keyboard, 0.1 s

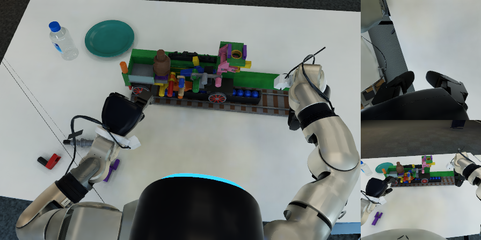R 287 592 276, -17 71 -69, 30 70 65, 21, tips -15 65 132, -15 94 129, -51 38 63. L -92 580 321, 32 72 61, 52 -68 52, 31, tips 5 60 127, 6 98 133, 43 37 57. Camera 699, 0 90 44, 100 0 0

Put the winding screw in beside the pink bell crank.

R> z6 L> a6 f2 s1 k1 q1 z8
